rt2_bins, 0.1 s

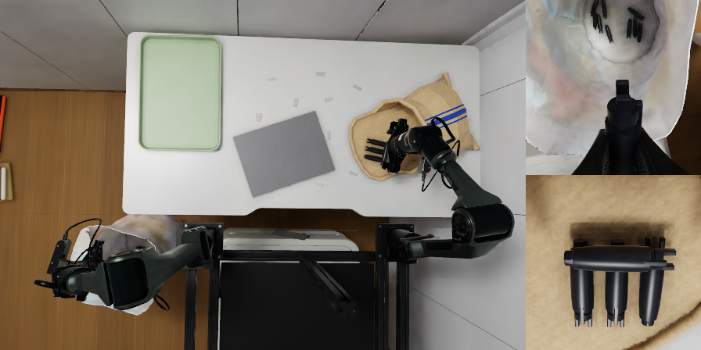R 291 -268 73, 0 -2 -100, -98 20 0, 99. L -81 609 84, -9 9 -99, 97 -23 -11, 12. Camera 160 190 1116, 4 -6 -100, 2 -100 6

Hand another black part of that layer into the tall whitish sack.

0 128 128 128 128 128 128 0 127 128 128 128 128 128 255
